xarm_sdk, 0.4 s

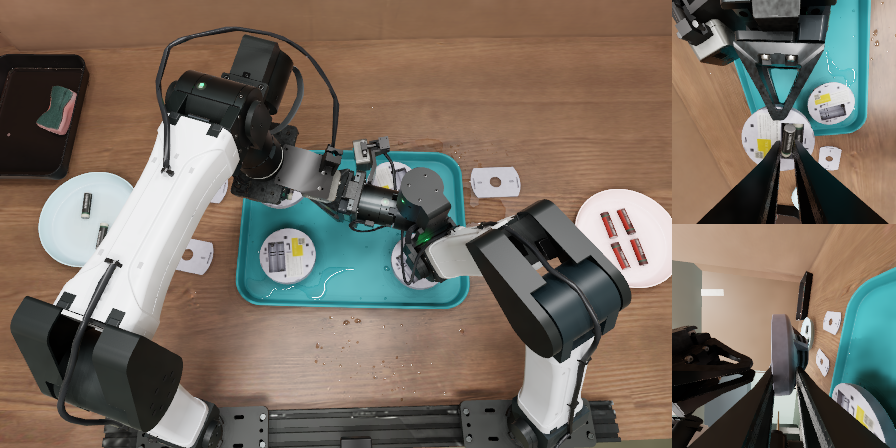R 356 80 149, 28 96 -2, 10 -5 -99, 23. L 347 112 197, 15 -15 -98, -95 26 -18, 14. Camera 63 35 809, 33 0 -94, -3 -100 -1
right.set_servo_cartesian([355.7, 79.6, 148.7, -91.3, -6.6, -16.3])
right.set_gripper_position(209)
left.set_servo_cartesian([347.0, 111.7, 196.6, -169.5, -5.9, -106.5])
left.set_gripper_position(131)

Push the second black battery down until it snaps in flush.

right.set_servo_cartesian([355.7, 79.6, 148.9, -91.3, -6.6, -16.3])
right.set_gripper_position(0)
left.set_servo_cartesian([349.1, 109.0, 171.3, -173.5, -6.4, -106.9])
left.set_gripper_position(57)
